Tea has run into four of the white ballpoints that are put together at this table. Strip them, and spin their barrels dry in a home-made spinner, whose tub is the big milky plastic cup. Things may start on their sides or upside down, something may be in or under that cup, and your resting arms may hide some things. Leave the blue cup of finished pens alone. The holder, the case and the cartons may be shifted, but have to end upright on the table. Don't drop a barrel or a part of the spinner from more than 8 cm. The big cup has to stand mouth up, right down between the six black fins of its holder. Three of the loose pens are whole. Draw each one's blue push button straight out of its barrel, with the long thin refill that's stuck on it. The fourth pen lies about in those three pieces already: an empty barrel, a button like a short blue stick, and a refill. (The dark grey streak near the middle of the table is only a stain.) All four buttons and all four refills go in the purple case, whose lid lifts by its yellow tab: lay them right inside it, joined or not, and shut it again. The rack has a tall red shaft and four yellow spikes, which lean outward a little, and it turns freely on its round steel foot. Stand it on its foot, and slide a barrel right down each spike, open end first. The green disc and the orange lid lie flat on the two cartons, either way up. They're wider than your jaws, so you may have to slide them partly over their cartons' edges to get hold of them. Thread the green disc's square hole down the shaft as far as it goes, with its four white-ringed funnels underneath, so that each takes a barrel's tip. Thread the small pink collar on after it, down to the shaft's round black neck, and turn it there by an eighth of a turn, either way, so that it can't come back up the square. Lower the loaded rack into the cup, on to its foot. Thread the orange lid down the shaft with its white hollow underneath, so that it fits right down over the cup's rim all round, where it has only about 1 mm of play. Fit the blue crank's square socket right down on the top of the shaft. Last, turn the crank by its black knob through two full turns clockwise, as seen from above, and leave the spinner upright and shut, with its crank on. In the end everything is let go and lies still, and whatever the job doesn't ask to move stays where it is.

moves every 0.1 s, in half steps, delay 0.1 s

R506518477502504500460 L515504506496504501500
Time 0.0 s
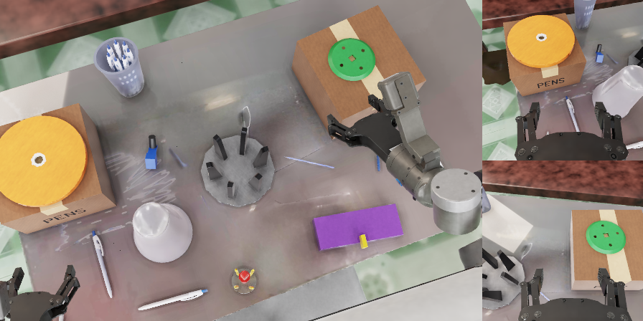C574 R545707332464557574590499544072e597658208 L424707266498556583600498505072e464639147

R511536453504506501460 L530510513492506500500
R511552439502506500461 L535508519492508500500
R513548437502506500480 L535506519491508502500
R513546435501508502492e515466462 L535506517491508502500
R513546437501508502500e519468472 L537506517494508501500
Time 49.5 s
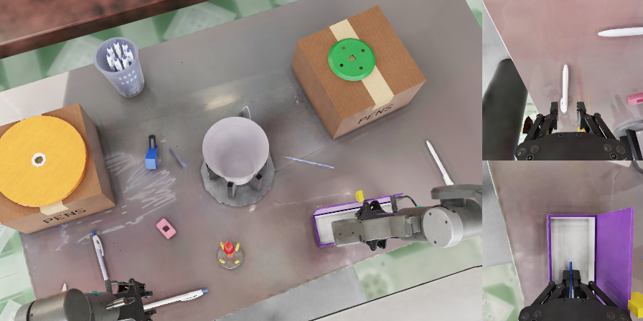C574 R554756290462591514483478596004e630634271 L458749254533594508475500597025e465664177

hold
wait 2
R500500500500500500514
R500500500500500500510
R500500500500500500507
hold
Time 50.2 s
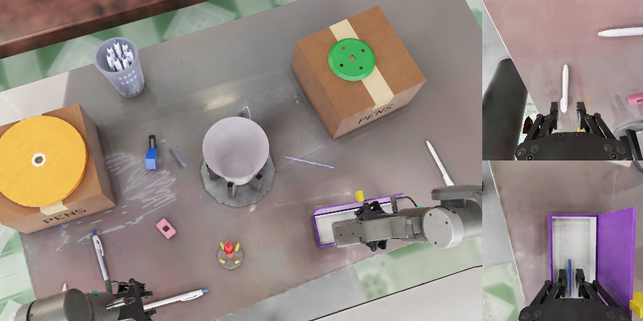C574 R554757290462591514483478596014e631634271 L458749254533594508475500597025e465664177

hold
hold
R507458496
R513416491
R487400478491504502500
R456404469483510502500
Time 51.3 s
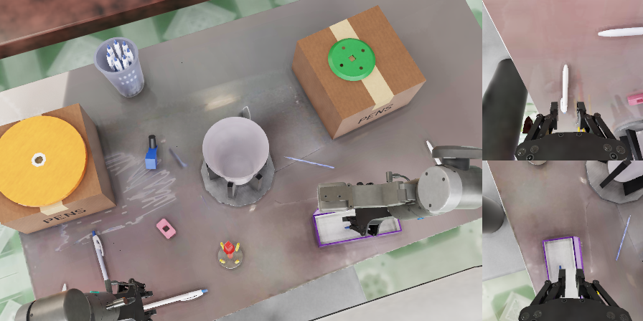C574 R545732293463593505496493600014e634626274 L458749254533594508475500597025e465664177

R474514568498514500500
R474530566498514500500e467548511
R476538558496514499500e463550508
R478542556496516499500
R479546553496514499500
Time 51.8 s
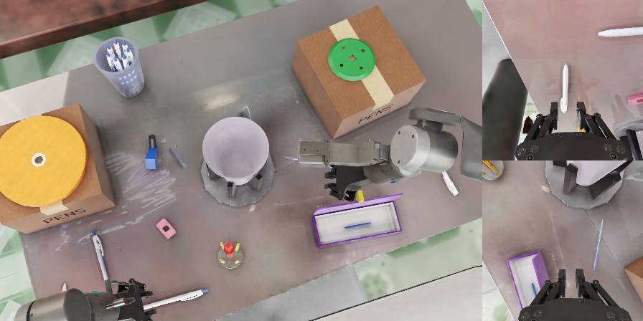C574 R539739308464593507508496600014e626635277 L458749254533594508475500597025e465664177

R480542549496514499500
R486524534498510500500
R487520528498508500500
R487520528498508500500
R487518528498506500500
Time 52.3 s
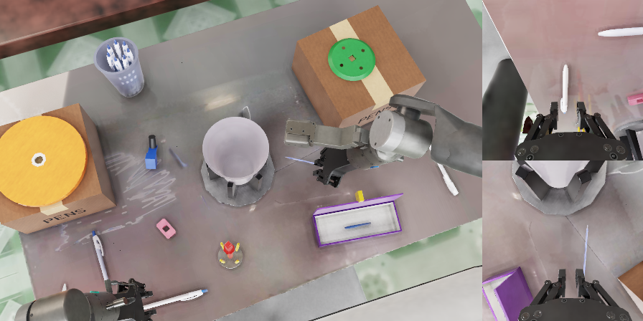C574 R536747317466594507517499598014e618642280 L458749254533594508475500597025e465664177

R490514524500506500500
R491512520
R490508516500504502500
R490506514
R490506514498504500500
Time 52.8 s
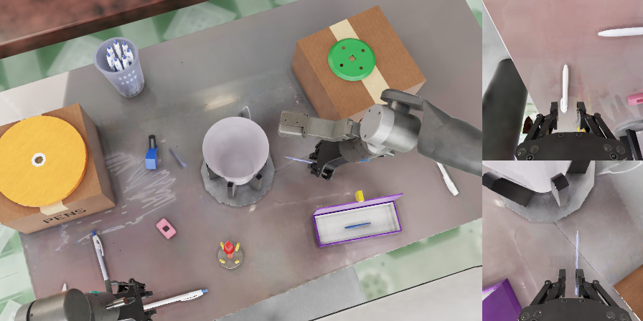C574 R534751321467594508521499598014e613645281 L458749254533594508475500597025e465664177

R492506515
R493506513
R494502509
R495498505
R495496503
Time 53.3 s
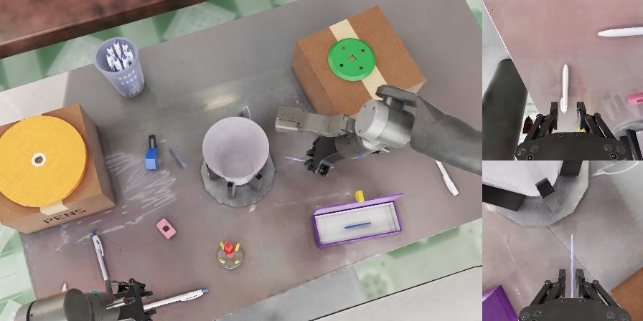C574 R533753323467594508523500597014e611647282 L458749254533594508475500597025e465664177

R497498503
R498498501
R496498501
R496496501
R496496501
R496496501
R498498501
R498498501
R498498501
R498498501
R499510504500502500494
R499520504500502500494
R501524502
R504524499
R504518499
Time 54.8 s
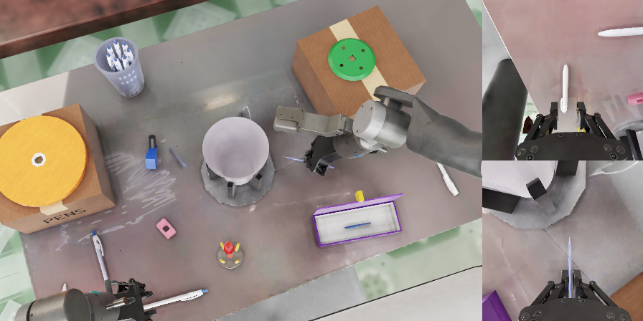C574 R533756324467594508523500597006e609648282 L458749254533594508475500597025e465664177

R503516497
R501516496
R501516496
R501514496
R501512496
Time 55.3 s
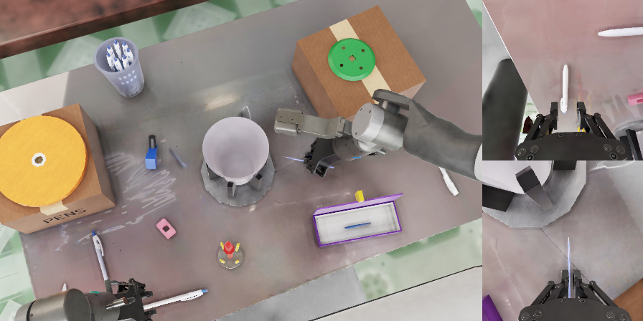C574 R533760324467594509523499597006e607649282 L458749254533594508475500597025e465664177

R501508496
R501504496
R501504496
R501504496
R501504496
R503504497
R503504497
R503504497
R503504497
R503504497
R503504497
R503504497
R503504497
R503504497500498500495
R503504497500498500495
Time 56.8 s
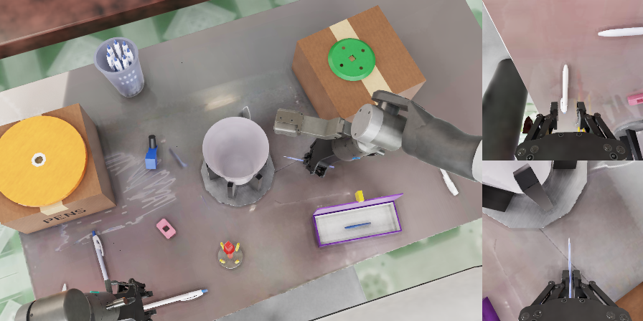C574 R533760324467594508523500597003e607649282 L458749254533594508475500597025e465664177

R503502497
R503502497
R503502497
R501502496498500500507
R503502497
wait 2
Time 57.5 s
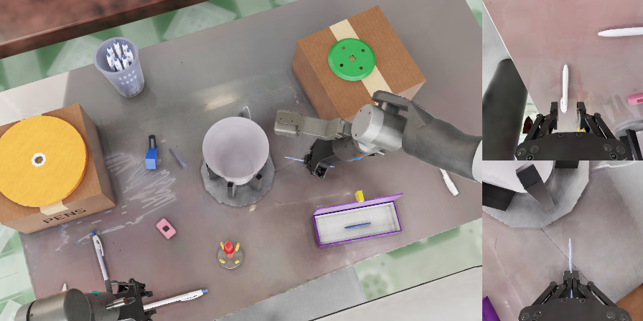C574 R533761324466594508523500597001e608648282 L458749254533594508475500597025e465664177

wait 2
R511462488504496499500
R518422477508492500500
R523404462516486504500
R528406453519480505500
R538412443520478503500
R537412441520478503500
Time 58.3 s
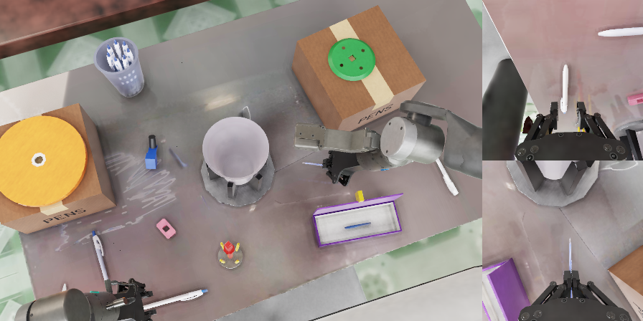C574 R541743316466593515512489599001e623638277 L458749254533594508475500597025e465664177

R538424429520478503500
R537434421520476503500
R530468417516480502500
R522494425514484501500
R516506432510488500500
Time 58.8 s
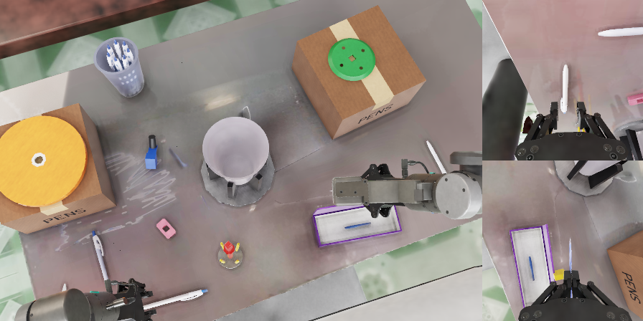C574 R551729300461589525494471596001e638621269 L458749254533594508475500597025e465664177

R510502457504494501500
R505510472506494501500
R504518484510494500500
R507524479506494499500
R504518484506494501500
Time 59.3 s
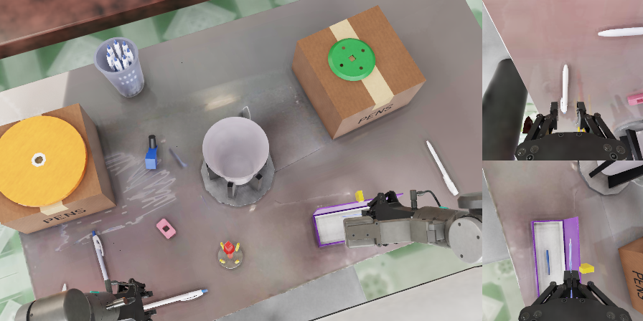C574 R554733291460587528488465593001e639620267 L458749254533594508475500597025e465664177

R503514488506496501500e501510488
R502510490e501510488
R501508496504498501500
R500508498506498501500
R499508496506498501500
